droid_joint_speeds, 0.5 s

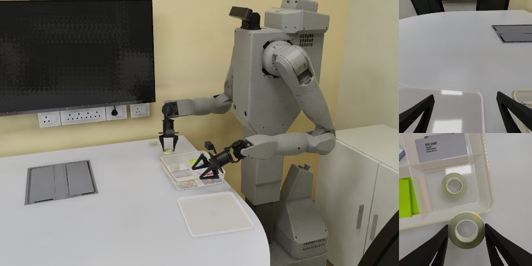R joints 0 -34 18 111 38 -36 82, 449 -186 86, 10 34 -94, 98 -18 4, 51. L joints -32 3 3 -125 3 26 0, 441 241 145, 93 0 -37, 0 -100 0, 90. Camera 973 1693 888, -33 -88 -34, -94 35 0

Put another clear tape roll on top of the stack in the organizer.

[-0.17, 0.04, 0.28, -0.02, -0.01, -0.03, 0.07, 0.58, 0.00, 0.00, 0.00, 0.00, 0.00, 0.00, 0.00, 0.01]
